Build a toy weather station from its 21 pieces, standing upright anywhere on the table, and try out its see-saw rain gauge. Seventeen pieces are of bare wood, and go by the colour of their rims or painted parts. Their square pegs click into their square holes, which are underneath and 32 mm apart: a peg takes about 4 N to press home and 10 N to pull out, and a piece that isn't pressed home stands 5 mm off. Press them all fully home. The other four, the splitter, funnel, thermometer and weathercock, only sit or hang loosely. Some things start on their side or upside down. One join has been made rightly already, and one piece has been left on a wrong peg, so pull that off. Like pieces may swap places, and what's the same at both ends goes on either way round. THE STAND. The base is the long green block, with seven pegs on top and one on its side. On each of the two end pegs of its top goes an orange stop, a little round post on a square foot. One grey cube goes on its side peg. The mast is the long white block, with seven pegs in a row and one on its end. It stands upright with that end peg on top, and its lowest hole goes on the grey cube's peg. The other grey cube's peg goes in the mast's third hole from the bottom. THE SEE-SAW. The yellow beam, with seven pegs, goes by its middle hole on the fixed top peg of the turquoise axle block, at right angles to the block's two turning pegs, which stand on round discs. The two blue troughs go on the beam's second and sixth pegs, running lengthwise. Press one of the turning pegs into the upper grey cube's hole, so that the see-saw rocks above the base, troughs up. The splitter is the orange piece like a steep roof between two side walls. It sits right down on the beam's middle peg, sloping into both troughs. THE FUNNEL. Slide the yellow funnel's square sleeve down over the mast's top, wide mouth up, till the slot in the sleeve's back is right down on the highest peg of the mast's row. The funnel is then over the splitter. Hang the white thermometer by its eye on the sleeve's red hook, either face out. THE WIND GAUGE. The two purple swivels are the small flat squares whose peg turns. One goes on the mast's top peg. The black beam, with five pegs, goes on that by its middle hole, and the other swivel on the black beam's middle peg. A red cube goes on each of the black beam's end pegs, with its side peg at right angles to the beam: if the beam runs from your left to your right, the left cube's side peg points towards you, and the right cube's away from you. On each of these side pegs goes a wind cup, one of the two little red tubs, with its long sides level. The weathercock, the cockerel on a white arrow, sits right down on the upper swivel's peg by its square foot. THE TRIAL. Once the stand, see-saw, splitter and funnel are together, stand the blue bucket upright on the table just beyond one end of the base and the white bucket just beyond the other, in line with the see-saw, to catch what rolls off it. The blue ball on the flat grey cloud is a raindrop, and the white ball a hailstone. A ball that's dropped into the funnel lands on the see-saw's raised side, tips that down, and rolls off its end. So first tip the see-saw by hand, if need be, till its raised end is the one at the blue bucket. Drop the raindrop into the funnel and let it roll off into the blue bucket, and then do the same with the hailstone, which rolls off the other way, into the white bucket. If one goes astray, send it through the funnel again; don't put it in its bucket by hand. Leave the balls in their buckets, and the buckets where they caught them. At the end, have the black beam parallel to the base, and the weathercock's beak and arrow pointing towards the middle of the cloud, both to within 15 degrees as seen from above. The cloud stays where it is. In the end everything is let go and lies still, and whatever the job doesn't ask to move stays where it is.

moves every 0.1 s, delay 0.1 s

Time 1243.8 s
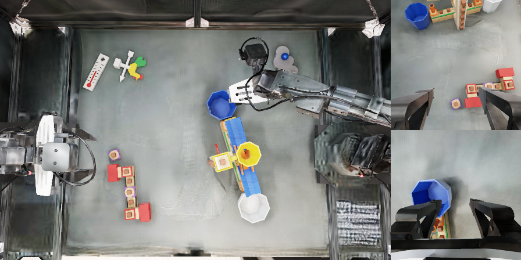C584 R538695295482598512402484485047 L446652252558582499501500600058

R535504533494528497500
R538505536494531497500
R540506537494532497500
R541507537493533497500
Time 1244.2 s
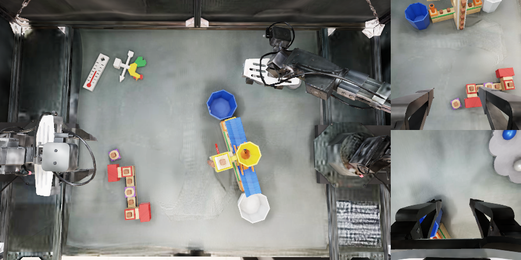C584 R550695307489599511403487520047 L446652252558582499501500600058

R540507537493533497500
R537505537494531497500
R533503536495530498500
R529503532496526499500
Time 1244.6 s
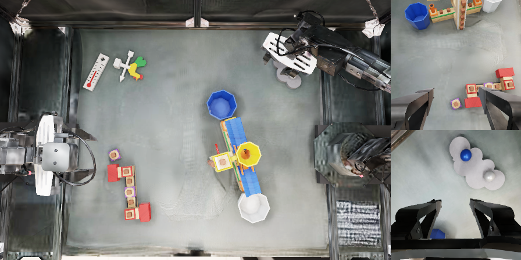C584 R564698319496600506418493557047 L446652252558582499501500600058

R527503530496524499500
R522502526496520499500
R519502523497517499500
R514502519498513499500
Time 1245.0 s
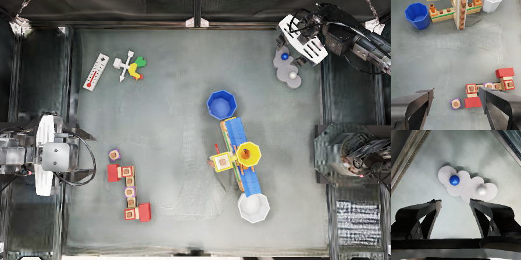C584 R573699328498600502436497577047 L446652252558582499501500600058

R512502516498511499500
R507506511499507500500
R503510507500504500500
R501507505
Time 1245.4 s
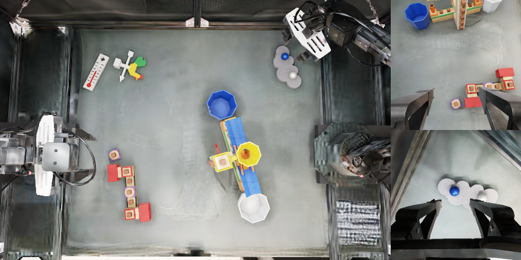C584 R577701331499600500445499583047 L446652252558582499501500600058

R501505502
R502503501
R502503500
R502503500
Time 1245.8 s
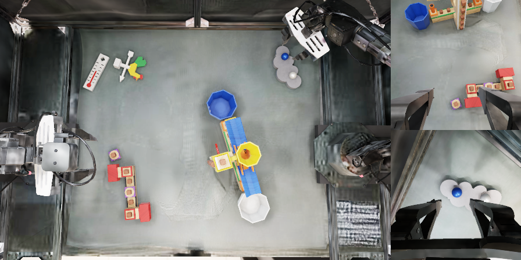C584 R576702332499600501445498584047 L446652252558582499501500600058

R502502500
R502501501
R502501501
hold
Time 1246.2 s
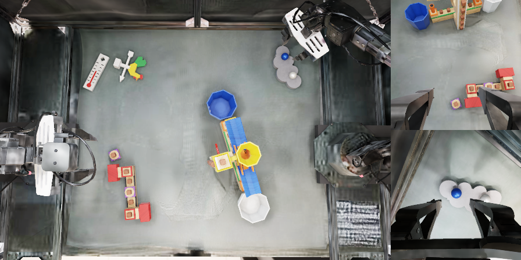C584 R577702332499600500446499584047 L446652252558582499501500600058

hold
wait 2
R501510497499500500500
R503520494498500499500
R502526496
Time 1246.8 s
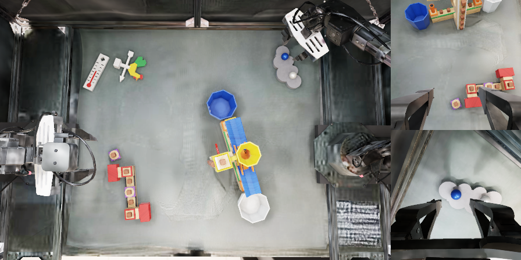C584 R577704332500600500446500584047 L446652252558582499501500600058

R500527499500500500500
R499521501
R498515502
R498508501501500501468
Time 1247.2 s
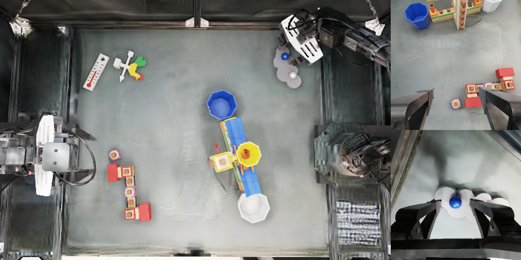C584 R577712332500600500446500584047 L446652252558582499501500600058

R499503500501500501468
R500501499500500500481
R500500499500500500493
R500501498500500500493
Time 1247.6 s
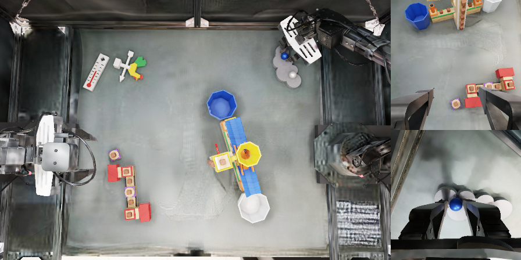C584 R577713333499600500446499584023 L446652252558582499501500600058

R500500499500500500493
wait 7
R498489503501500501490
R496477507503500502490
R495469504503499501490
R493465503503498501490
R491467491501495501490
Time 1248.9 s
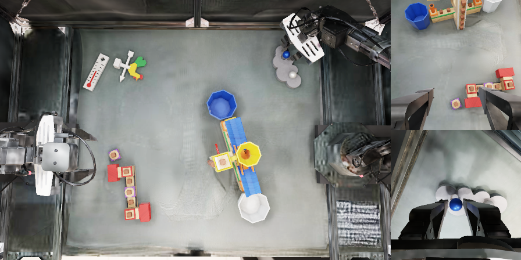C584 R577708332499600501446499584023 L446652252558582499501500600058

R488469481500493500490
R482465470500488500490
R478461462499485500490
R474455455500482500490
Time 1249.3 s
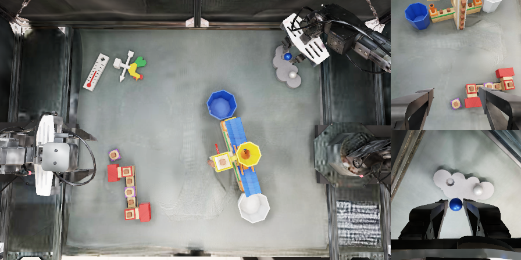C584 R573697325499600500440499580023 L446652252558582499501500600058

R472452451500481500490
R471452448500480500490
R470452447501479500490
R468453448501479501490
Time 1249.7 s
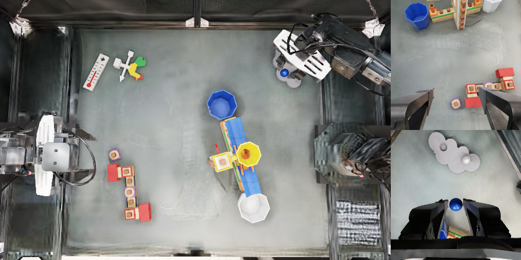C584 R564682307500600499424501565023 L446652252558582499501500600058

R466454447501479501490
R465457445501479501490
R465459443501478501490
R465463442501478502490
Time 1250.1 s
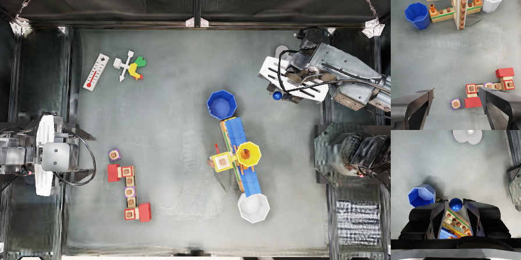C584 R555670290501600499411501546023 L446652252558582499501500600058

R465466441501478502490
R466472445501479502490
R468477448500480501490
R471484455500483500490
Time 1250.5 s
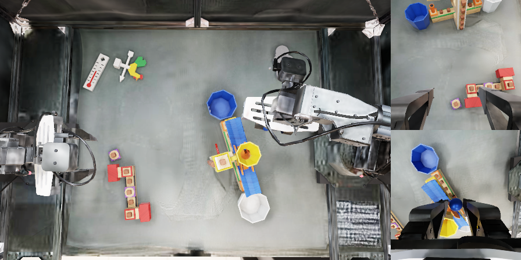C584 R543658267500600499402500518023 L446652252558582499501500600058

R474489460500485500490
R480499469501489501490
R484506478501492502490
R489510488500496502490
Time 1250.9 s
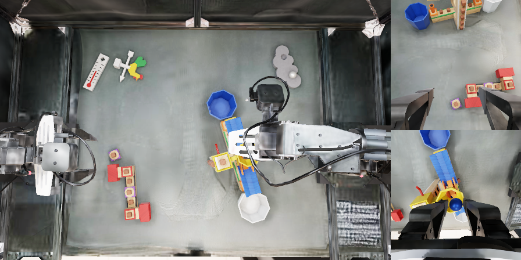C584 R536657254500600500400500502023 L446652252558582499501500600058

R493513495
R497509498
R498505498
R498502498
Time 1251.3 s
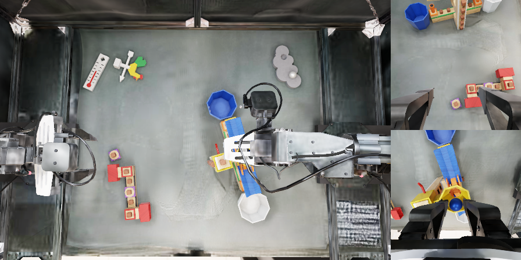C584 R534660252499600500400499500023 L446652252558582499501500600058

R498502498
R498501498
R498501498
R499500498
R499499498
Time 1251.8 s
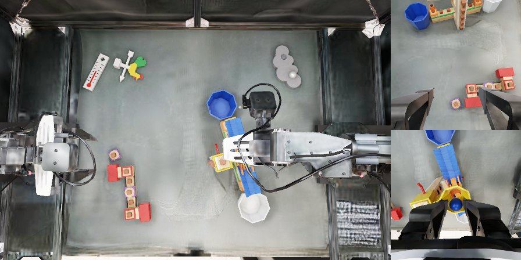C584 R534660252499600500400499500023 L446652252558582499501500600058

hold
hold
hold
hold
R499499500500500500514
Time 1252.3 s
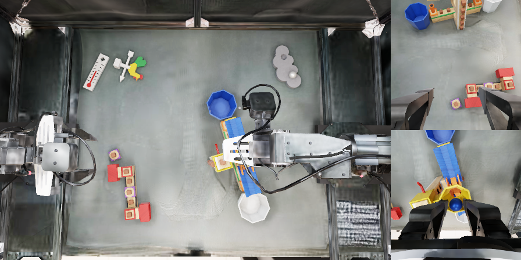C584 R534660252499600499400499500023 L446652252558582499501500600058

R499499501500500500512
R499498501500500500507
hold
hold
